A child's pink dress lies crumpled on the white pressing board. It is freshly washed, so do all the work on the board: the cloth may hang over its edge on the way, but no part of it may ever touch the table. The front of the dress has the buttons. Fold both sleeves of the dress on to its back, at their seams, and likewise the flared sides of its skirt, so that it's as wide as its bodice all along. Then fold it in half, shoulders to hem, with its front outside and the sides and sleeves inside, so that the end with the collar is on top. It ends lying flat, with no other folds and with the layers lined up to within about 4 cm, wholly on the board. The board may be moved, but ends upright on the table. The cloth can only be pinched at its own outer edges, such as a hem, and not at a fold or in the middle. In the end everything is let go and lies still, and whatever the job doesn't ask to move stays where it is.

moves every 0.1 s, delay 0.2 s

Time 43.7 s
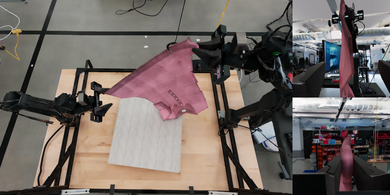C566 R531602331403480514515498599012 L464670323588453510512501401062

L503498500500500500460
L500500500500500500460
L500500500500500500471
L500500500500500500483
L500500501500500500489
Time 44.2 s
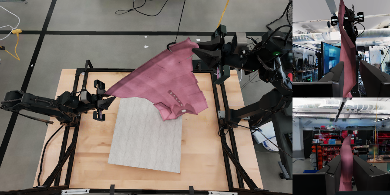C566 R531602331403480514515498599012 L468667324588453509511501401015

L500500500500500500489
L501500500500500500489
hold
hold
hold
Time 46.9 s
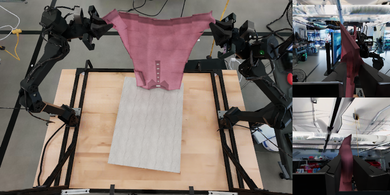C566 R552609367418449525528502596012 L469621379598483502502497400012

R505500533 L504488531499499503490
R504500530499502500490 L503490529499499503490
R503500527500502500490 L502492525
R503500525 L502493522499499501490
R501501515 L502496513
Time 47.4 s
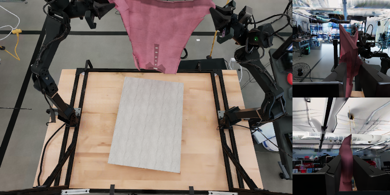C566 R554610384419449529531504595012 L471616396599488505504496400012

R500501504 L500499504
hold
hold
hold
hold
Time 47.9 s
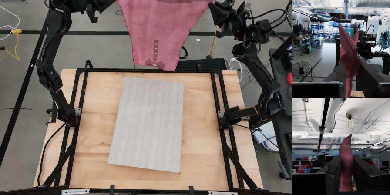C566 R554610387419449528531504595012 L471615399599489505505495400012

hold
hold
hold
hold
hold
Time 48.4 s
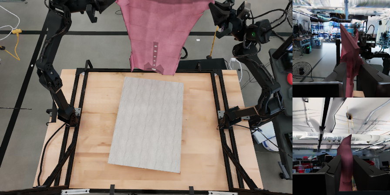C566 R554610387419449528531504595012 L471615399599489505505495400012

hold
hold
hold
hold
hold
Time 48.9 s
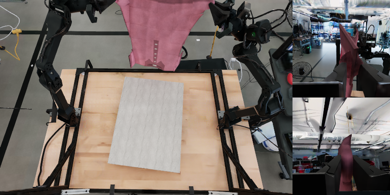C566 R554610387419449528531504595012 L471615399599489505505495400012

hold
hold
hold
hold
hold
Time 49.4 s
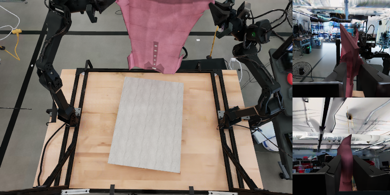C566 R554610387419449528531504595012 L471615399599489505505495400012

hold
hold
hold
hold
hold
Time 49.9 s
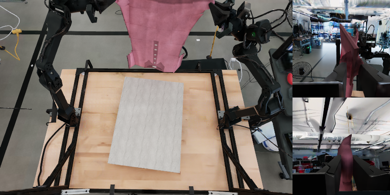C566 R554610387419449528531504595012 L471615399599489505505495400012

hold
hold
hold
hold
hold
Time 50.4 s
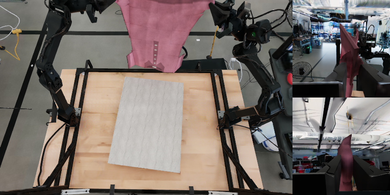C566 R554610387419449528531504595012 L471615399599489505505495400012

hold
hold
hold
hold
hold
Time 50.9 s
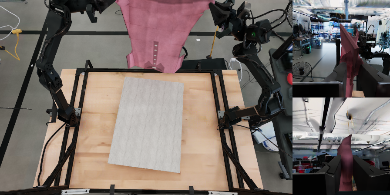C566 R554610387419449528531504595012 L471615399599489505505495400012

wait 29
R499517489501496500490 L499517489501505501490
R497535478502492500490 L497533477502509501490
R495535465504492499490 L497535464505509501490
R494526455506493498490 L495525456507506500490
R495518450508495499490 L493518451509505499490
R494518451508496499490 L493517451508505499490
R494520452509497499490 L494521453508504499490
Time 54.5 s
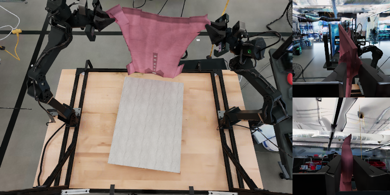C566 R553623372416449516521497598012 L470628383599490493493503400012

R495523454510497498490 L494523454510504499490
R494527456510496498490 L495526456510503500490
R494528456509496498490 L495528457509503500490
R493530457509495497490 L495530458510505500490
R494531458510494497490 L495531458511507501490
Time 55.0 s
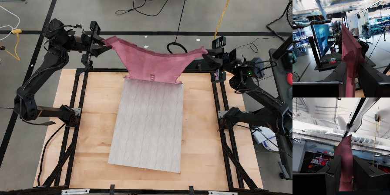C566 R550634348414450502513480597012 L467638359598490484486519403012

R494534460511491496490 L496533459512509502490
R494535461511490495490 L496535460512510502490
R494535462511491495490 L496536461511510502490
R493536461511491495490 L496535462512509502490
R493537462510490494490 L498537462512510504490
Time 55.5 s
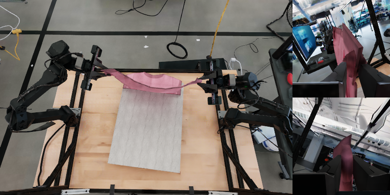C566 R546651325412458478496461592012 L464656336595498468471538412012

R493537462509489494490 L498537462512510505490
R493537463508489494490 L497537462511510505490
R492538463508489494490 L497537462511509505490
R492538463509488494490 L498538462511510506490
R492538463509488493490 L498538464512510506490
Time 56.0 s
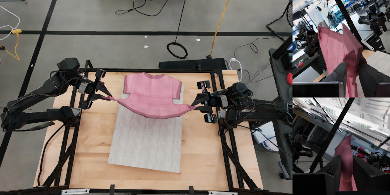C566 R543668307414470458477449583012 L463673319588511454455550426012

R492538464508489494490 L498539464511510506490
R492539464508489494490 L498539464511509506490
R492541465512489490490 L498540465515509508490
R492541466515490487490 L498540467519510509490
R492542467518490485490 L499541468521510510490
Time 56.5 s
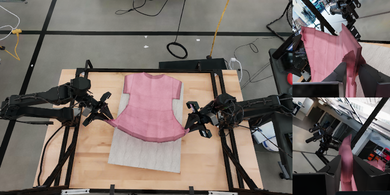C566 R539687289422487438456441568012 L462692300577531444438557446012

R492542467519490485490 L499541468522509510490
R492542468519491484490 L499541470523509510490
R492543469519491484490 L499542470523510510490
R495527482512494491490 L500526483514506506490
R498509495504498497490 L500508495505502502490
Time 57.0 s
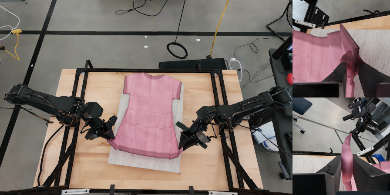C566 R535708272436528428430439538012 L461713284559564450421558481012

hold
hold
hold
hold
hold
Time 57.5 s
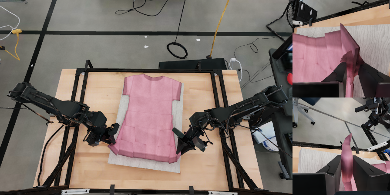C566 R534712270440537429426441532012 L461717282555570454418557489012

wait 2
R497510489508497492490 L500510490510502506490
R495521478517494483490 L499519479520505512490
R494525474521492479490 L498524475526507515490
R494526475521493479490 L498524476526508515490
R496515485512496487490 L501509485514506523490
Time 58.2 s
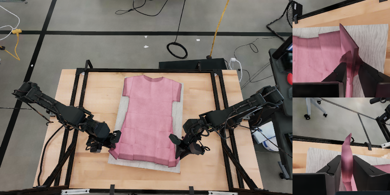C566 R533717264451555432416449519012 L460722276544582464412548503012

R499506495505499496490 L504495495502503531490
L511490499496501534490
L515495497497501533490
L524501495500493521490
L530504496504485509490
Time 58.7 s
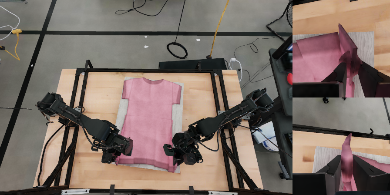C566 R531723259463571440409459508012 L463724271499597475401503515012

L523504497504489502519
L512502499501496501519
R499496500500500488490 L504499499500500500516
R497492500500499476490 L503498499
R492490501501499470490 L492497515501487500500
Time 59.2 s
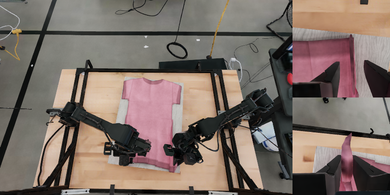C566 R531722258466572440408463508012 L472725270488596476401489502030

R489493502501500470490 L481497530502473500500
R482496502500503476490 L477497539504464500500
R478498502500506481490 L476496540504462500500
R474503503501509488490 L477497544504459500500
R472505503503511493490 L478498547504456499500
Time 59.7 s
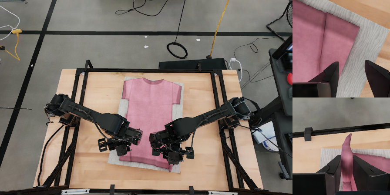C566 R525720259499581441401505510012 L465724281497597478406489466030

R480505502502507497520 L480499550505453499500
R488502502501502499520 L482499552505450500500
R494499501500500499516 L488500554505449500500
R496497500 L492500554505448499500
R512496513503511498500 L497501553505449498500
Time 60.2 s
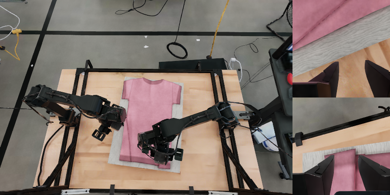C566 R515722261500583444403515521030 L454722307512599492468496405030

R526496525507521496500 L501502552505449497500
R534497533509528495500 L504503551504449495500
R535497534510529495500 L506504552504448495500
R537498537510532493500 L508506550504450495500
R537498539511535493500 L510506547504453496500
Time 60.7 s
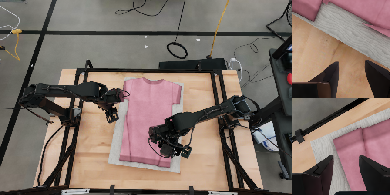C566 R527720272488589456417516554030 L454723333515598514554504416030

R536498544512539492500 L513506542504457496500
R535499548514542491500 L514506539504460496500
R528499553515546491500 L515507535503464496500
R522500556516549490500 L515506532503466497500
R512501556511552495500 L509504519502480498500
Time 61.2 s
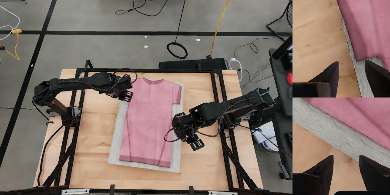C566 R545718295482598489472506596030 L461727353505596529597503475030

R505501555507553501500 L503501506501494500500
R501503554506554504500
R501504553505554504500
R500506552505553504500
R499509550505552503500
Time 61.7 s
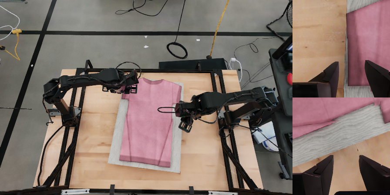C566 R548719319487598516553493585030 L463728358500595531600503492030

R497510546504549503500
R496510543504547504500
R495510540504543503500
R494509537504540503500
R497505521502523502500
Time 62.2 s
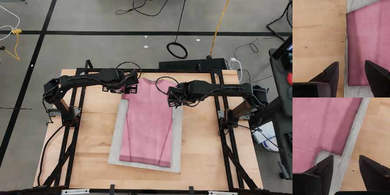C566 R547724342503596529599493513030 L463728358500595531600503492030

R499501507501508501500
hold
hold
hold
hold
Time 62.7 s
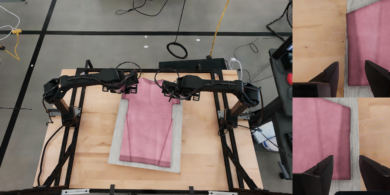C566 R546726349509595531599495486030 L463728358500595531600503492030

hold
R500502500 L501503500
R500503501 L501504500
R501505502 L501505501500499500500
R501504502 L501504501
R500504502 L501504501
R499504501 L501505500
R500505501 L501505501500499500500
R501504501 L501504500
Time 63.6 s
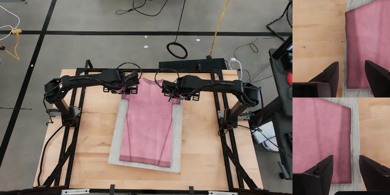C566 R546727350509595531599496485030 L464730358500595531600503493030

R500504501 L501504500
R500504501 L500505500
R500504501 L500505500500499500500
R500504501 L500504500
R500505500 L500505500
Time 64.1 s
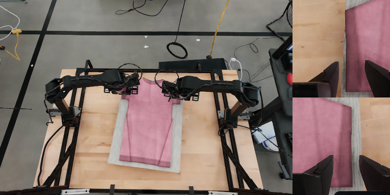C566 R546729351509595531599496485030 L464732358499595531600503494030

R500505500 L500505501
R500505500 L500505500
R500505500 L500504500
R500504500 L500505500
R500505500 L500505500
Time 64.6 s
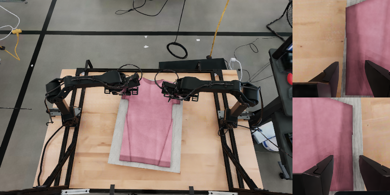C566 R546732351509595531599496485030 L464734358499595531600503495030

R500505500 L500505500
R500504500 L500505500
R500500500 L500500500
R500500500 L500500500
hold
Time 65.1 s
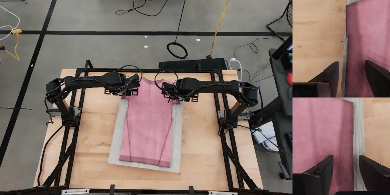C566 R546733351509595531599496485030 L464736358499595531600502495030

hold
R500502500500500500470 L500501500500500500471
R500503500500500500470 L500501500500500500471
R500503500500500500483 L499500500500500500482
R500501500500500500489 L500500500500500500489
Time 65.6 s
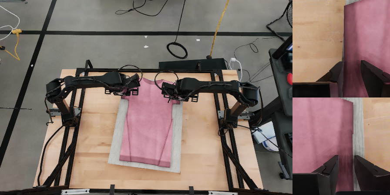C566 R546734351509595531599496485012 L464736358499595531600502495012

R500501500500500500489 L500500500500500500489
R500500500500500500490 L500500500500500500489
L502489500503501500490
L504477499506501500490
L509471499507503500490
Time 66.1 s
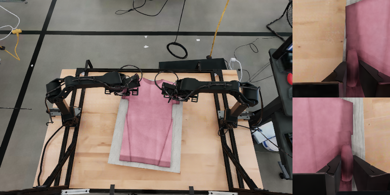C566 R546734351509595531599496485012 L465736358499595532600502495012

L512471499506504500490
L518476498505505500490
L523480497505506501490
L527489495503507501490
L528495495501508501490
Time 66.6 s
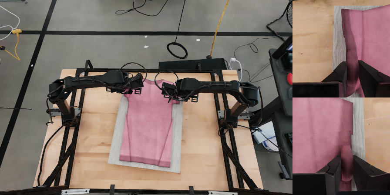C566 R546734351509595531599496485012 L470724358501591541599504489012

L529501495500508501490
L529503495499507501490
L521504496499504501519
L512501498499501500519
R498488500503500499490 L506499500500500500516
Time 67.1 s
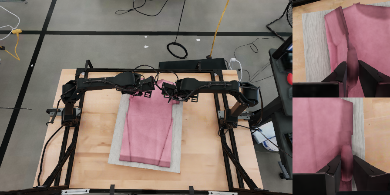C566 R546734351509595531599496485012 L485724355503591541597507476014

R496476501505499498490 L504496499
R491470501506497498490 L488494509501510498500
R489472501506497498490 L473493520501520497500
R482476501505495498490 L468494531502533495500
R478480502504494498490 L470494534503541494500
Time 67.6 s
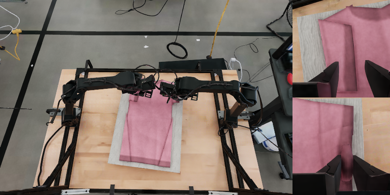C566 R543726351510592537599494487012 L483722357508591540595506468030

R473488502502493499490 L488499536504547493500
R471494502501492499490 L504504535504549493500
R471501501500493499490 L522510528503543494500
R471504501498493499490 L531515522503537495500
R479503501498496499520 L534516515502528496500
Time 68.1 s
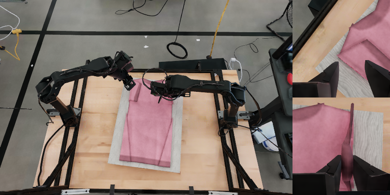C566 R531720352508590542600492498012 L476723375543587524549500413030

R487501501499498500520 L533513511502522496500
R494498500500500500516 L520506505501511498500
R497497500 L507501502501504499500
R516495505501490501500
R535494510502481503500
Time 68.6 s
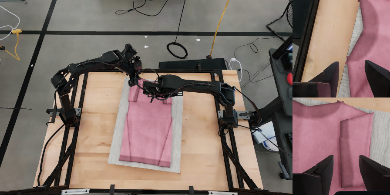C566 R523721353508591541599490503030 L489730381554584507513500401030

R545494518503468504500
R546494522504461505500
R525500530505453506500
R503505534505448506500
R481510533505454506500
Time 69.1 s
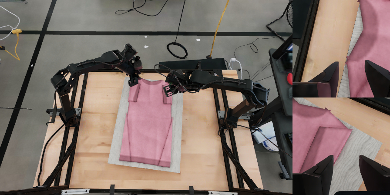C566 R541718361482589542588495548030 L489729381554584507513500401030

R470514529504463505500
R466516522503473503500
R468513519503478502500
R480507509501488502500
R494501503500497501500
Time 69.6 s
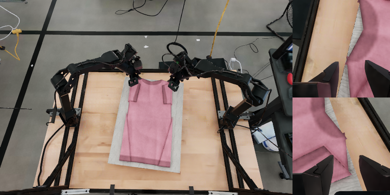C566 R529726377451584523536496593030 L489729381554584507513500401030

hold
hold
hold
hold
hold
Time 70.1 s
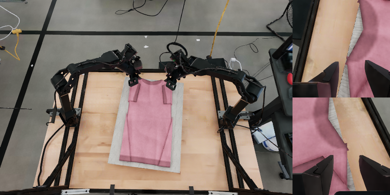C566 R527726378450584521534497594030 L489729381554584507513500401030

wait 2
R495508500 L500509498499499501500
R491517499500498500500 L499517497
R494520498 L499520498
R499518499 L500519499
R500509500500500500470 L500510500501499500471
R499504500500500500470 L500504500500499500471
R500501500500500500482 L500501501500499500482
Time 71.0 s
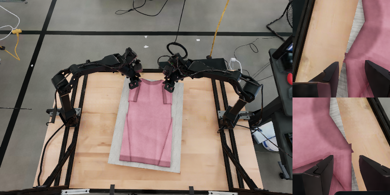C566 R525733377449584520532497595018 L489736380554584507513500401019

R500501500500500500489 L499501500500500500489
R500502499500500499489 L500501500500500500489
R500501499500500500489 L500502500500500500489
hold
hold
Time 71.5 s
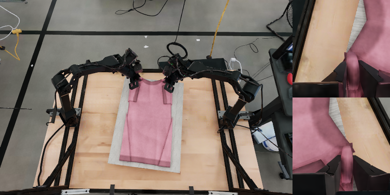C566 R525733377449584520532497595012 L489736380554584507514500401013

hold
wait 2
R501497510 L501497509
R503494520 L501494519500500499490
R503490524501500502490 L503490524500500498490
R502490523 L503488523501501497490
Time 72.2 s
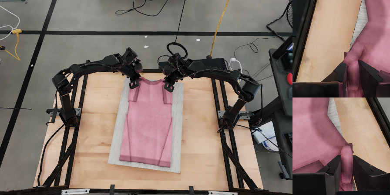C566 R525733380449584520533497594012 L489736383554584507514499401012

R502484518502499503490 L502482518502501496490
R501478513503499505490 L502477512502501495490
R500472500505498505490 L501471500504502494490
R498468489506497505490 L500466489506503493490
R497464479508496506490 L499464480507504493490
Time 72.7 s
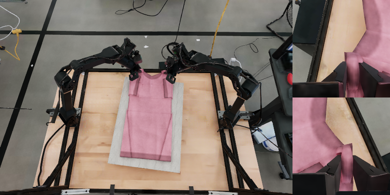C566 R526725389445580523532496595012 L490728391559580508513501401012

R497464476509496506490 L498462477507504493490
R497463472510497503490 L497461473509504494490
R497461470512497501490 L497460470512504496490
R497461466513498501490 L497460467513504496490
R497462464513498501490 L496462465513504497490
